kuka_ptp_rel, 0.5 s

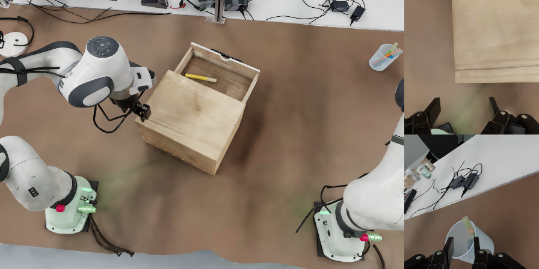R joints -9 54 -43 -82 99 104 -77, 725 -871 165, 71 43 -55, 11 -84 -53, 32. L joints -43 -34 -5 -150 -2 115 -23, 244 262 293, 1 0 -100, -37 -93 0, 70. Camera -174 1 1164, 39 3 -92, 9 -100 1

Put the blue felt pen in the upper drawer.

R: PTP_REL {A1 -0.11, A2 0.28, A3 0.13, A4 0.21, A5 0.16, A6 0.07, A7 -0.07}
R: GRIP(32.0)
L: GRIP(70.1)
